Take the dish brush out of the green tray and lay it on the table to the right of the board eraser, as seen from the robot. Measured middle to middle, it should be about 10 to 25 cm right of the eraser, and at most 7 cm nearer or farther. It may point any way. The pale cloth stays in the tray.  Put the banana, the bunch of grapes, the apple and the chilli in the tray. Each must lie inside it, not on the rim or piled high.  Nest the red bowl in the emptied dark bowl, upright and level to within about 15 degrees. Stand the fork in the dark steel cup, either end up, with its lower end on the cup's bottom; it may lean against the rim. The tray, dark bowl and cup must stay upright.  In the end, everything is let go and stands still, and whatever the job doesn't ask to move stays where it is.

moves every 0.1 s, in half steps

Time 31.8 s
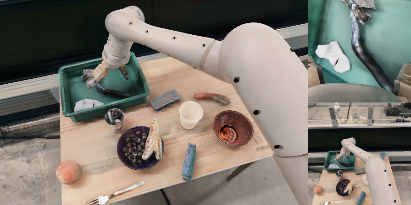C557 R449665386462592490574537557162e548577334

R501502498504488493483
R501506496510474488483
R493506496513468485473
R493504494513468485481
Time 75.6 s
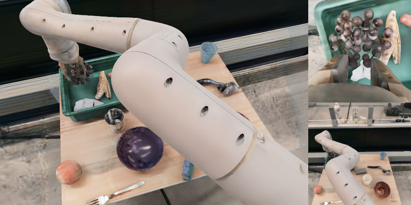C557 R420656386495600507599504510041e499570322

R494562507
R503550505
R505526505
R505520505
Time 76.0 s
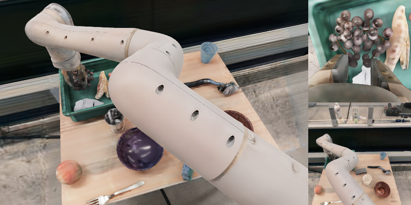C557 R419664386495600507599504510041e497576322

R505520505
R507524504
R509520507
R509518507e494506498
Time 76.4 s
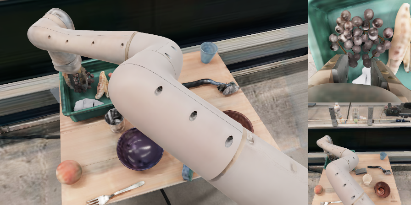C557 R419668386495600507599504509041e497577322

R506516508e492506498
R507514506
R501516502
R503510503501500498518
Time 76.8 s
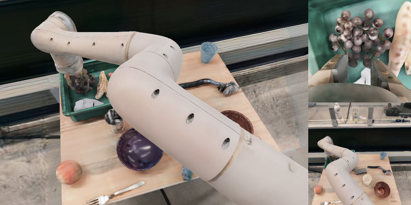C557 R420671386495600507600504509041e497578322

R503504503501500498518
R503502503501500498515
R503498503
R503498503
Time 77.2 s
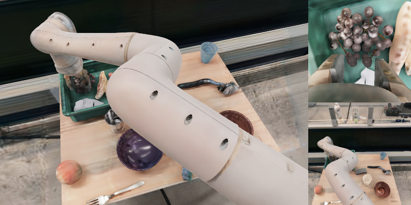C557 R420671386496600507600503509057e496578322

R503500503
R503500503
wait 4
R501470502
R502438501
R496418491499500502506
R496414478498500501506
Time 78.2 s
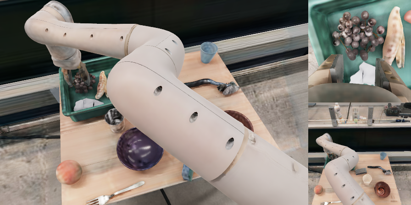C557 R421663386497600507600502509059e497574322

R497440453496498499514
R495464436498498499511
R497478429498498499513
R499476429499498502508
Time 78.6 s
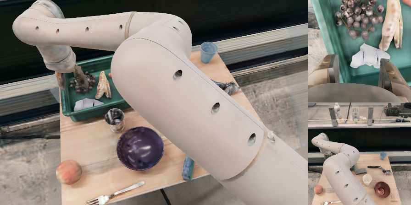C557 R421655373499600505600501509077e501560319

R502482432499498502510
R505484431500498500506
R504488433500500500508
R503490430499498502506
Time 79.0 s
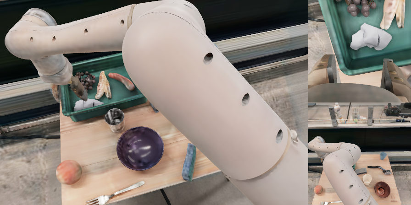C557 R423654358499600504600501509088e506549317

R503492430499498502510
R505492431500500500507
R502494432500498500511
R501496430498498499508
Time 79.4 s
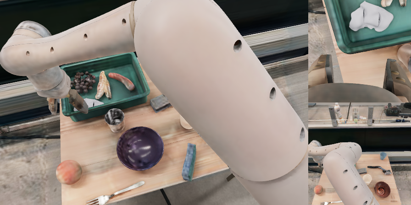C557 R424654345499600503600500509101e509543314

R500498425498498499511
R500498427500496500508
R500498427500496500512
R498500427500498500508
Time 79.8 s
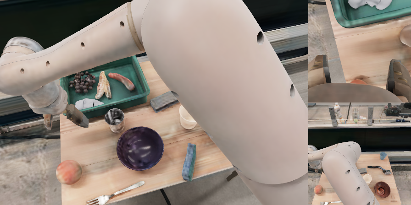C557 R425655331500600503600499509115e510538312

R498502425498498499510
R500502425498498499507
R500504425
R500504425
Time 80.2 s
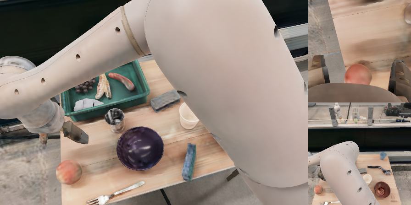C557 R426656316501600502600499509123e510535309

R498502454
R497502460498496501500
R498504456
R501504452
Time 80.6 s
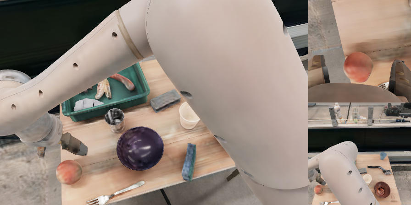C557 R427657308501600500600499510123e510534308

R497502472
R496502476
R497502474
R497502472
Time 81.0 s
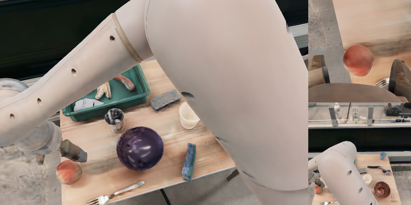C557 R427658303501600500600499510123e509533307

R498502479
R497502481500498500500
R497500481
R497500481
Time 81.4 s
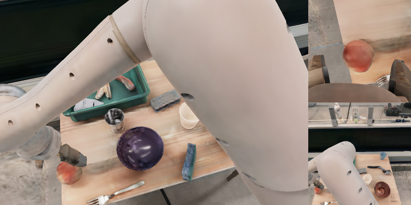C557 R427659301501600500599499510123e509533307

R497502481
R496500486
R496500491
R497498495
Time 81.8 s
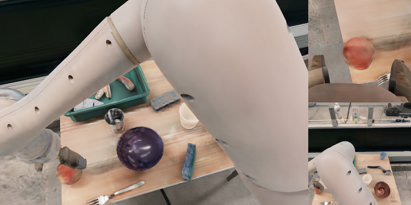C557 R427659299501600500599499510123e508533306

R497498495
R497498495
R497500495
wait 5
R500522500
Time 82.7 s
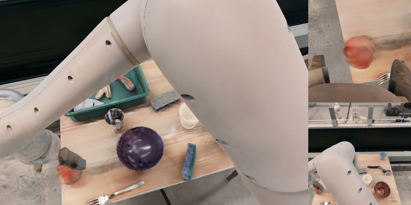C557 R427659298501600501599499511123e508533306

R500544500
R502556499
R504552501
R503544503
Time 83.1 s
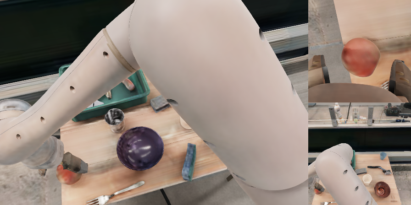C557 R426668298500600501599500511123e505537307

R503526503
R504522501
R501520502
R503522503
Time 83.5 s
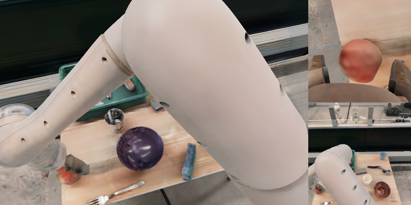C557 R427672298500600500599499511123e503539308

R503520503
R503518503
R503518503
R503518503
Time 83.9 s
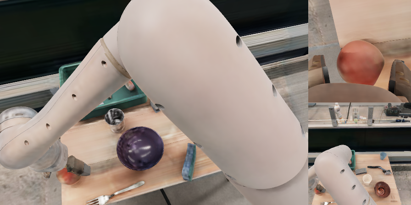C557 R427675298500600500599500511123e502541308

R503514503
R503508503499500498460
R501504502501500498460
R501502502501502498460
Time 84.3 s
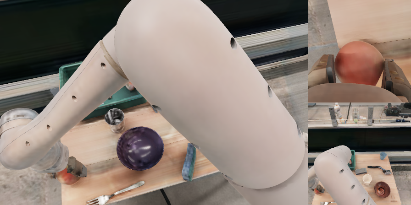C557 R427677298501600500599499511091e501542308

R501500502500500500460
R501500504500500500460
R501500502500500500460
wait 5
R509488521
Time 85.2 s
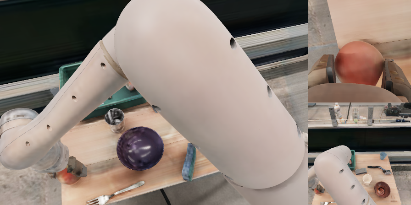C557 R427676298501600500599499512091e502541309

R519474543
R523464560
R524460563
R524460563500498500490
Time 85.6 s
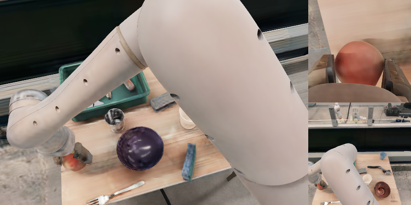C557 R432670308502600500599498513091e509539311

R524460563500494500490
R524462563501494502490
R524462563501496502490
R526462563500498500490
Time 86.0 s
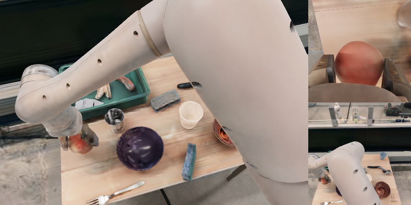C557 R437663320502600500598498518091e516536313

R524462563500498500490
R524462561502498501490
R524462561502498501490
R524462561499498502490
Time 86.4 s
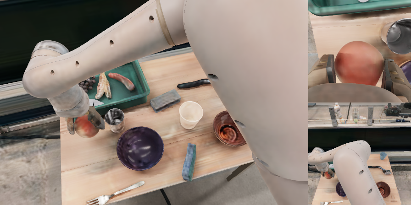C557 R442656332502600500598498521091e523534314

R524464563499498502490
R526466563502498501490
R526466561500496500490
R526470563
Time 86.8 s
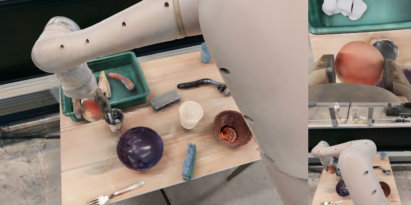C557 R447649344502600500597498525091e528534315

R527476566502498501490
R529486566502496501490
R529492566500496500490
R531504567500496500490
